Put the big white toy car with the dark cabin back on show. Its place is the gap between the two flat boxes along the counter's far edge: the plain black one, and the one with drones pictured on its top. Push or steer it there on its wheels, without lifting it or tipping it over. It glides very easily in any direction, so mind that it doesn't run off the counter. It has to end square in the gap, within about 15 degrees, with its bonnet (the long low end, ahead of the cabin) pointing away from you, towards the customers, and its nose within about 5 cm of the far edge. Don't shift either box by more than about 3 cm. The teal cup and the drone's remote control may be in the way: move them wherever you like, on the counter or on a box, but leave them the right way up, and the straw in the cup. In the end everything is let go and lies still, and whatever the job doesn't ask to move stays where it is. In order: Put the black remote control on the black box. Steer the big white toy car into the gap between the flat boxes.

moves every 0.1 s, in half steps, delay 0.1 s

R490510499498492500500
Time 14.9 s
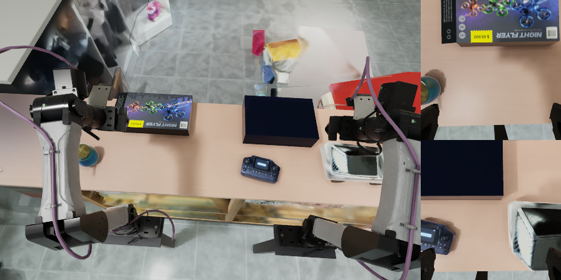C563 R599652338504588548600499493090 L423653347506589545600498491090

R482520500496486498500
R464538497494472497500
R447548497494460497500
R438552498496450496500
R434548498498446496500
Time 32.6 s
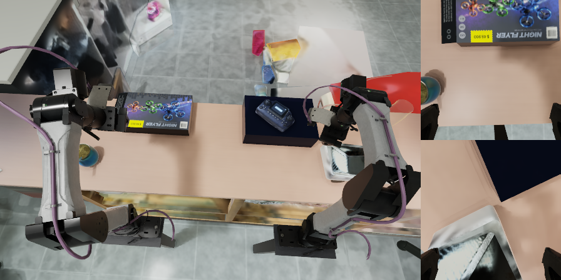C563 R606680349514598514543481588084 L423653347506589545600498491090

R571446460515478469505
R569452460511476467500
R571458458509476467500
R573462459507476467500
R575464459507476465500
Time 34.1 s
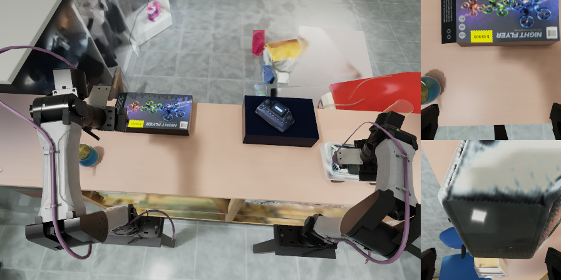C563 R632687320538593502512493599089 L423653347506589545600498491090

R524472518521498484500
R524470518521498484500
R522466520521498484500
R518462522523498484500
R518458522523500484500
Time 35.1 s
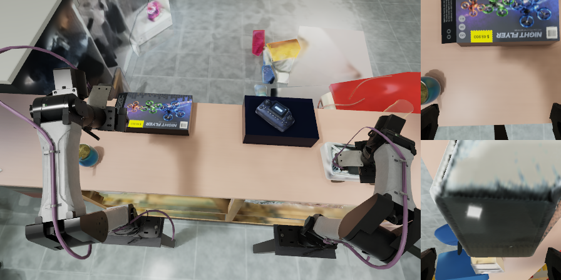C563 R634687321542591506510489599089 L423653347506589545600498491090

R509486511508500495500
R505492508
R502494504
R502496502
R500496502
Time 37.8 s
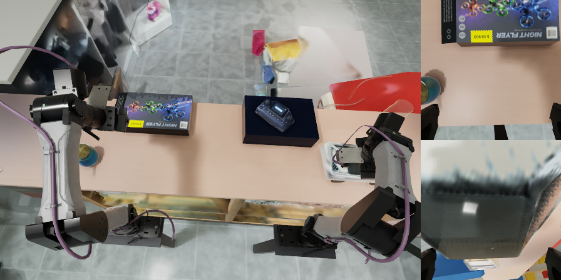C563 R637688325545589508509487599089 L423653347506589545600498491090

R491536495
R488540495495500507500
R483544493495500509500
R481544492495500510495
R477544492495498512495
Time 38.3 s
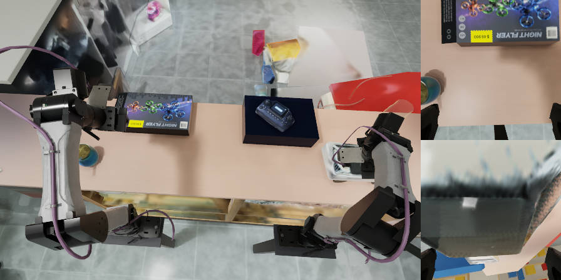C563 R639688325550586507509486599088 L423653347506589545600498491090

R475544492493498515500
R473544492493498515500
R473544490493498515500
R473544490493498515500
R473544490493498517500
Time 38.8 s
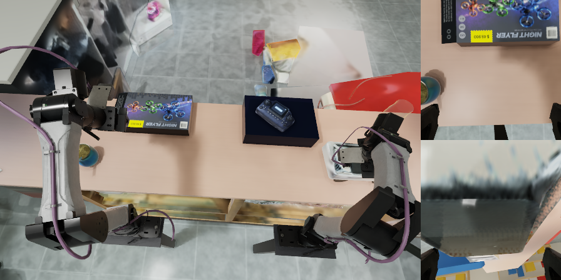C563 R640688325551586508509486599084 L423653347506589545600498491090

R473544490493498517500
R471544491493498517500
R471544491493498517500
R471544491491498517500
R471544491492498519500
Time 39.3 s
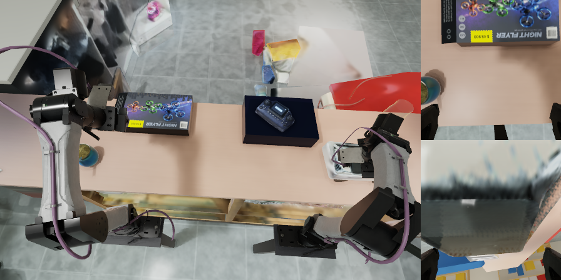C563 R640688325552585508509485598084 L423653347506589545600498491090

R471544491492498519500
R471544491492498519500
R471544491492498519500
R471544491491498517500
R471544491492498519500
R471544491492498519500
R471544491492498519500
R500500500500500500500
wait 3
R498498504
R499496508
R499490514
R502486518
R500478520
R500472518
R499468512502500500505
R499464508500502500505
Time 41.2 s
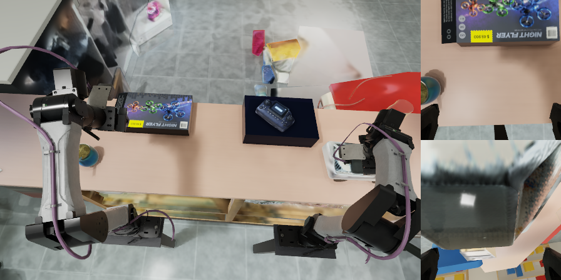C563 R640685327551586509509485598085 L423653347506589545600498491090

R498464504
R496464502
R496476500
R496484498
R496492500
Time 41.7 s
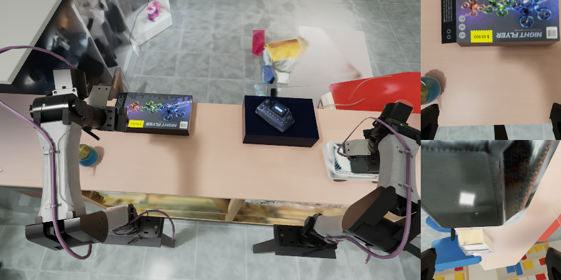C563 R641679328551586509509484598089 L423653347506589545600498491090

R498494502
R500494504
R500494504
R501494506
R500494504
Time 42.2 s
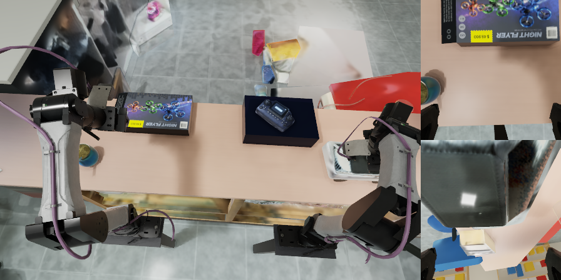C563 R640679328550586508509486599089 L423653347506589545600498491090

R502496504
hold
hold
hold
hold
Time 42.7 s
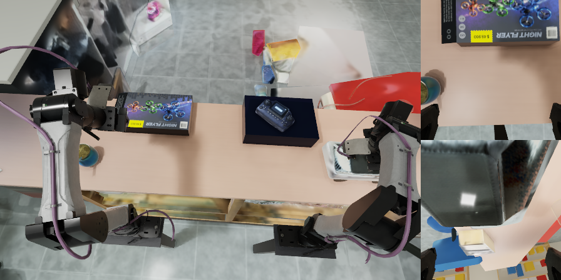C563 R640679328550586508509485598089 L423653347506589545600498491090

hold
R502500498514524503500
R500500498531550505500
R500500498551584510500
R500500498565610512500
R500500498575626513500
R500498500582636515500
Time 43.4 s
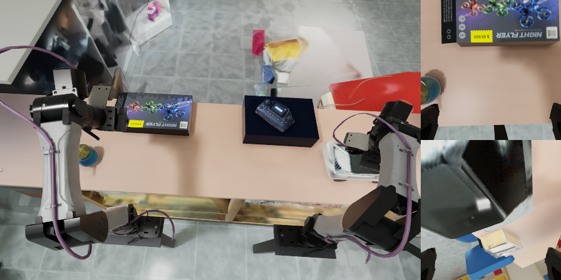C563 R640679328550586508546465582089 L423653347506589545600498491090

R502498500584640515500
R502498502586642514500
R502498502586642514500
R502498502588642514500
R502498502588642514500
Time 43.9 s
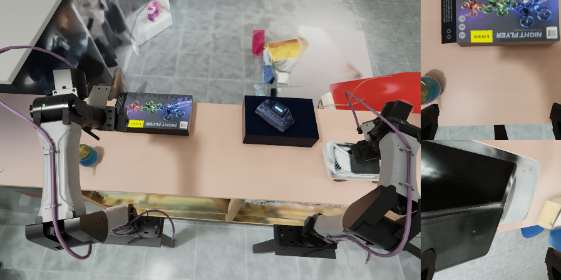C563 R640679328550586507587450500089 L423653347506589545600498491090

R502498502588644514500
R502498502579630513500
R502498504573616512500
R502500500550586520500
R500504498531558527500
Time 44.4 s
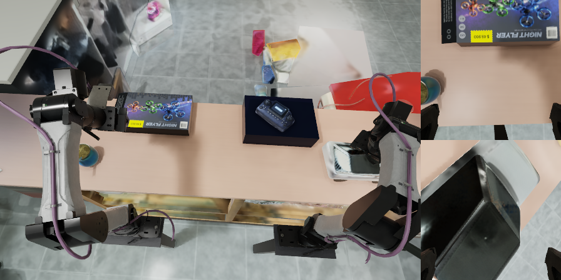C563 R640679328549587506557473422089 L423653347506589545600498491090

R498506496517540539500
R493512491510530547500
R487514489509526551500
R481516486509522555500
R477516486509522555500
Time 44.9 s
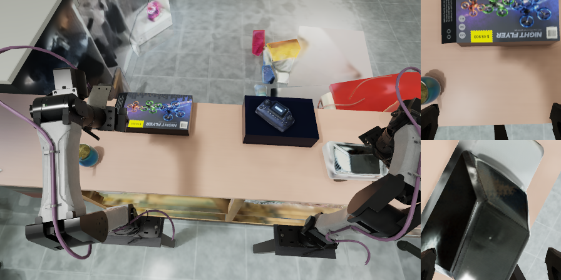C563 R641679327531595504538491408089 L423653347506589545600498491090

R475516488509522555500
R473514490511524555500
R473512490513524555500
R473510490513526553500
R473508492515526553500
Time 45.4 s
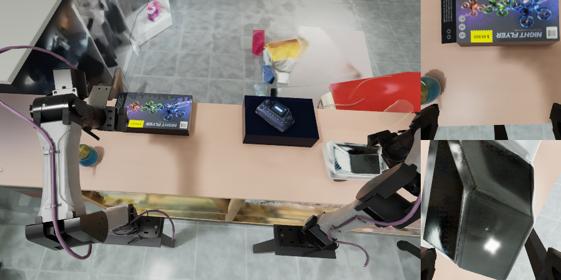C563 R641682325503600505524505403089 L423653347506589545600498491090

R474506496514526549500
R476504496514526547500
R478500500511518535500
R480498502508510523500
R482496504507506515500
